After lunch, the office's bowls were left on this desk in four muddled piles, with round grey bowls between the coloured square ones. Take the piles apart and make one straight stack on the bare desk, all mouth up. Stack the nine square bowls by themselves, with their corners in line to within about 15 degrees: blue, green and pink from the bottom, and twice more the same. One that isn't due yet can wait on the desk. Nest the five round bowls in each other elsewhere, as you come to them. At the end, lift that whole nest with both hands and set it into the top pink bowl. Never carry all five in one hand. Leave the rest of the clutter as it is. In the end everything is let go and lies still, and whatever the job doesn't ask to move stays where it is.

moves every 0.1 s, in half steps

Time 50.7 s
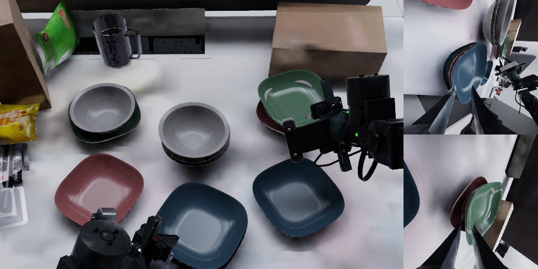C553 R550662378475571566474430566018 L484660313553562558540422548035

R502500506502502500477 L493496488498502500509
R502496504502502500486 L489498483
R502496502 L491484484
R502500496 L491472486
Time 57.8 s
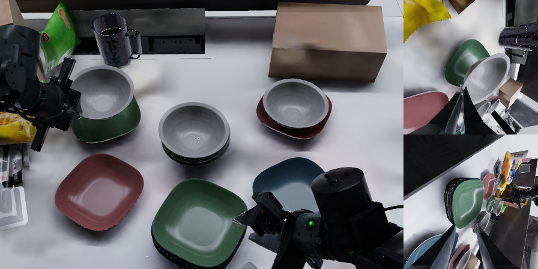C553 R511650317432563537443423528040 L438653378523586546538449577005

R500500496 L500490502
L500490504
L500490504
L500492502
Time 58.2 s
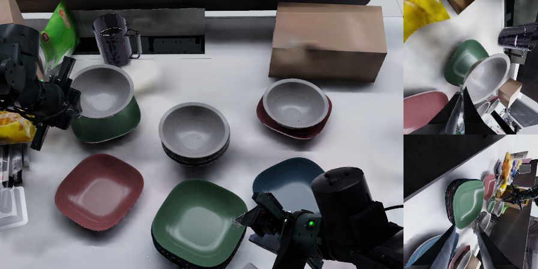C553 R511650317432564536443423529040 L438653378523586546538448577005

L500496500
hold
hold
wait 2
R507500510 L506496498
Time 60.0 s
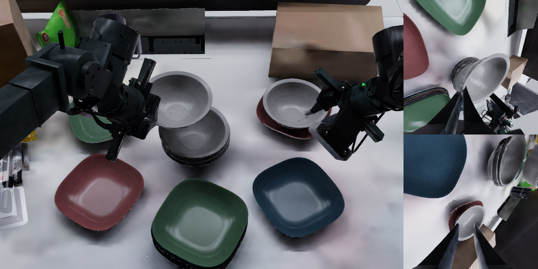C553 R547652372448580531431440540029 L476643363529587540540451578004

R568518578487500483500 L557502475496498500496
R548516550489500487500 L537502486
R533516526490500492500 L522504493
R516512505492500496500 L508510496
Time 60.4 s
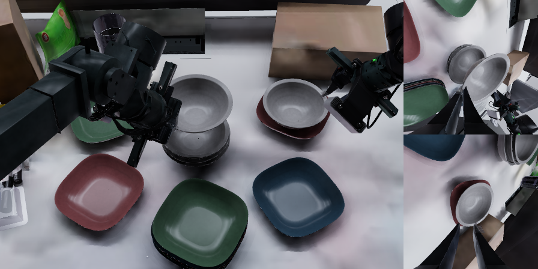C553 R558654385454584528428446543026 L485641360530587539539451578004

R506508498494498496500 L500510500
R502508494 L498510500
R502508494 L498510500
R502508494 L498510500
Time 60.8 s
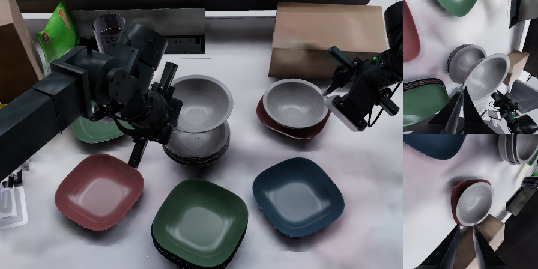C553 R558654385454585527427447543026 L485642360530587539539451578004

R502508494 L498510500
R500508496 L500508500
R500506498 L500504500
hold
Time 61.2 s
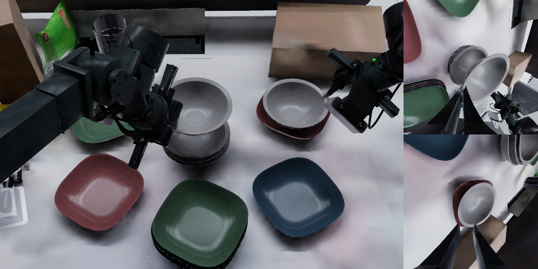C553 R558655385455586525426448544026 L484643360529588539539452579004

hold
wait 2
R502516496 L500514498
R504530492 L500528498
R500538498 L498550498
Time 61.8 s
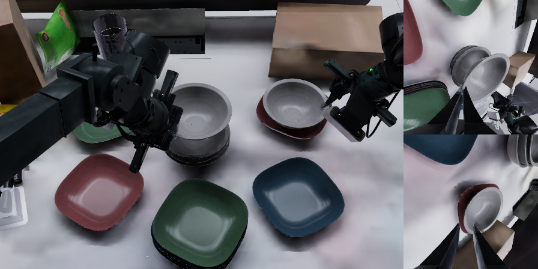C553 R558660383455586522426450545026 L484646359529588538539453579004

R496530510508502500500 L500558500
R493522516508502500500 L500548502
R487516517506502500500 L502532506
R489508515506502500486 L502514506504500496515
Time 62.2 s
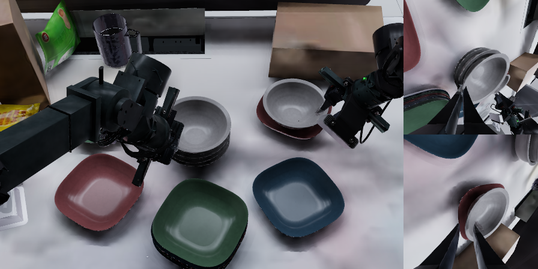C553 R557665384455586525426449544024 L484655359529588538539453579005

R494508508502502500486 L500506502502500498515
R500502506502502500480 L498492500500500498518
R502498504502502500487 L498484498500500498509
R502496504 L496468496500502498505
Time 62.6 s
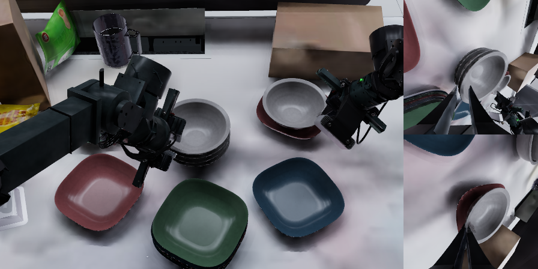C553 R556666385455586526426448544003 L484655359529588538539453579023

R502496502 L496454494
R502486502 L496444494
R502474502 L496446492
R502446502 L496468492
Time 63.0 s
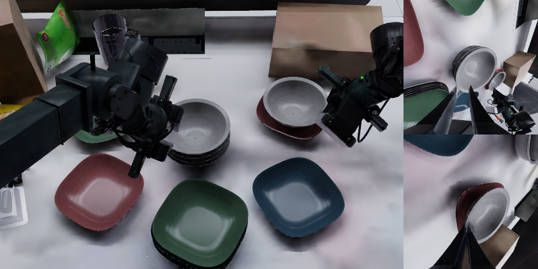C553 R556664385456586526426449544002 L484647358529587539539452579023

R500424500 L496484494
R500432500500500502498 L498494496
R498450496 L498494498
R498474496 L500494500
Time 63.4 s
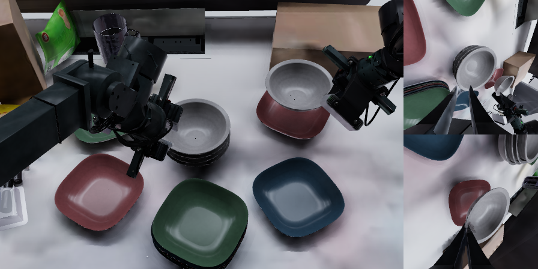C553 R556653385456586527426449544002 L484646357529588538539453579023

R498492496 L500494500
L500494500
L500494500
R500496502
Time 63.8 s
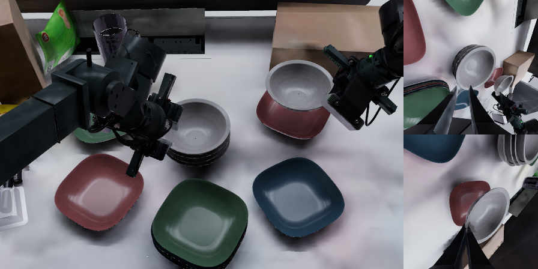C553 R556653385456586526426449544002 L484645357530587538539452579023

hold
hold
hold
hold
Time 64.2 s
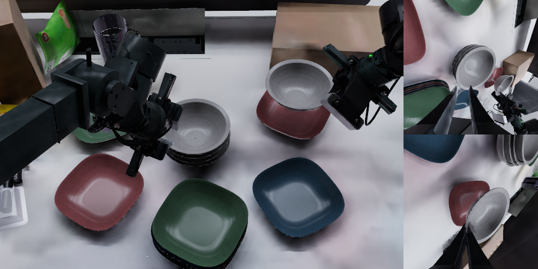C553 R556652385455586526426449544002 L484645357530587538539452579023

hold
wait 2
R488490495 L488504491502498500500
R478480491 L479508485
R447454475 L451518470508498498500
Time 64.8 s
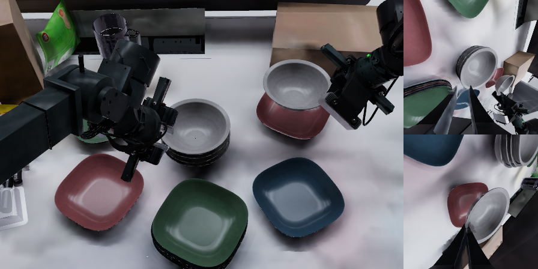C553 R554651384455586525427448545002 L481646354530587539539452578023

R420432464 L430526456514498499500
R390432452500500500498 L409530443518496497500
R379448446 L403530441522496497500
R373474444 L397534437524496497506
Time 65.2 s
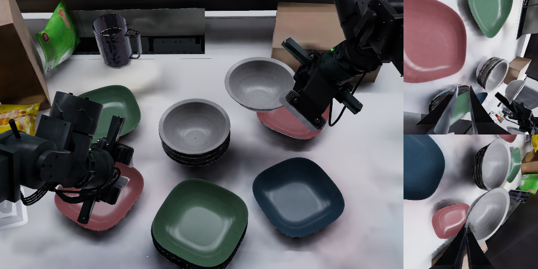C553 R532641374454586523426448544002 L462652341529583548536444575024

R371486445502502500498 L397534437524496497506
R378492454 L409530443522498497505
R390492460 L418526450520498497500
R423492474504506500498 L446518465516500499500
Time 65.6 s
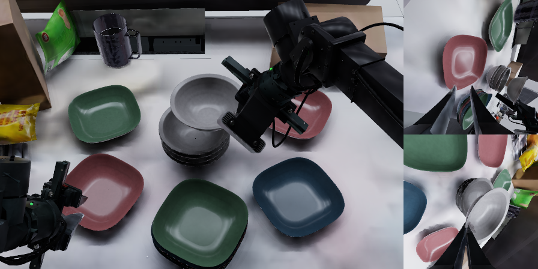C553 R509640364453586521426448543002 L444658329528576558532435569029

R453492486504506500498 L465512478510502499500
R484492499504506498498 L488506493506502498500
R500492506506504498498 L496504500
R506492506506502498498 L502504502
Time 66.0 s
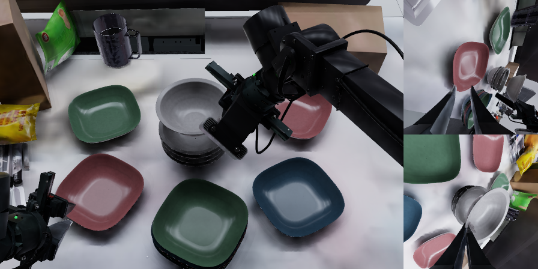C553 R505640362453586522427449545002 L441658328529574561532433567029

R504492506 L502504500
R504492506 L502504500
R504492506 L502504500
R502494506 L502504500
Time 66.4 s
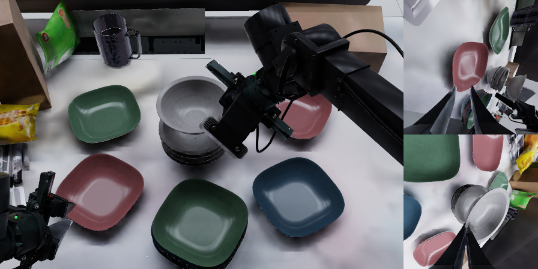C553 R505640363454585524427448544002 L441658328529574561532432567029

R502496504 L502504500
L500504500
hold
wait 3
R498512502 L498516494
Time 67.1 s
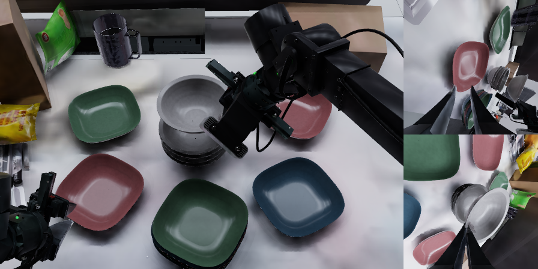C553 R505640363454585524427448544002 L441659328529574561532433567029

R496526502 L497532490
R494550504 L498544494500502502500
R492566506 L500546506
R492558506 L505534518
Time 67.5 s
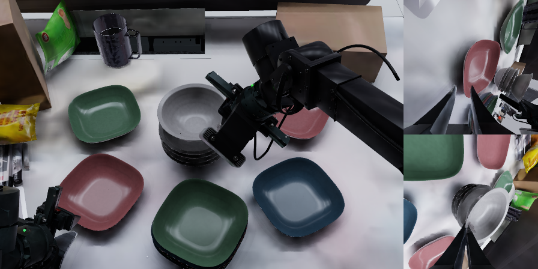C553 R504647364454585525427448543002 L441668326529575559533434567029

R494548504 L509524522
R496526500498500500516 L505510520504498500483
R498514500498500500516 L501502512502498500483
R500504496498500500519 L500496508502496500477
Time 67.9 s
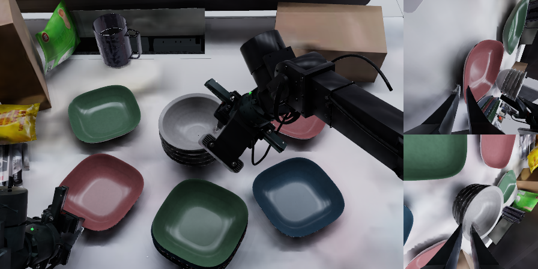C553 R504651364454585525427447543018 L442670329530574560533433566010

R502498494498500500509 L498496506502498500486
R504482494498500500505 L498498504500498500495
R506466492 L494504496
R506456492 L496494496
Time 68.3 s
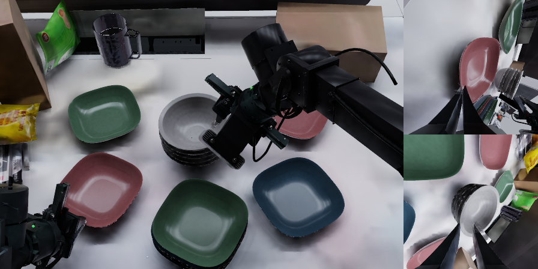C553 R504646364453585526427447543025 L443669330530573561533432565003

R506456490 L496486496
R506478490 L496464496
R504496490 L500442500
R502506494 L502442506
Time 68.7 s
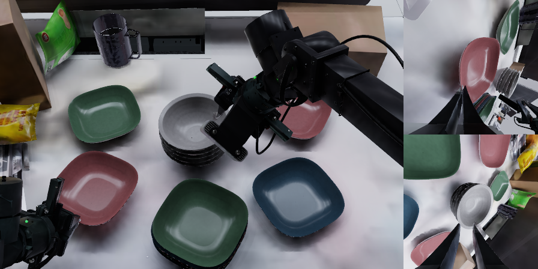C553 R505641363454585526427447543025 L442663329528575560533434567003

R500506494 L502456506
R500506494 L502478502
R500504496 L504484506
R500504496 L504488508
